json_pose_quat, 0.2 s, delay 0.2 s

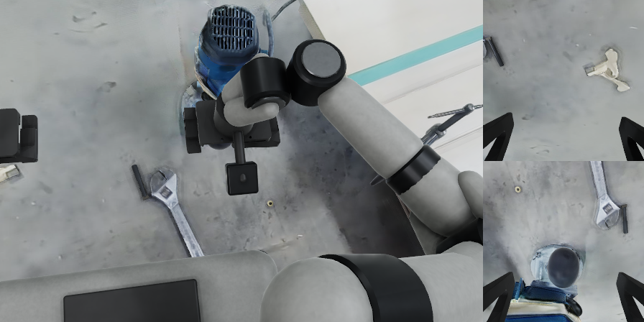R 354 -169 255, -2 0 -100, 1 100 0, 89. L 363 169 266, 3 1 -100, 1 100 1, 89. Camera 102 -71 960, 29 -15 -94, -13 -98 12
{"right": {"position": [0.354, -0.169, 0.255], "rotation": [0.010, -0.004, -1.000, -0.002], "gripper": 0.089}, "left": {"position": [0.363, 0.169, 0.266], "rotation": [0.013, 0.006, 1.000, 0.005], "gripper": 0.089}}

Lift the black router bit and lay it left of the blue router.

{"left": {"position": [0.370, 0.130, 0.234], "rotation": [0.013, -0.023, 1.000, 0.005], "gripper": 0.036}}
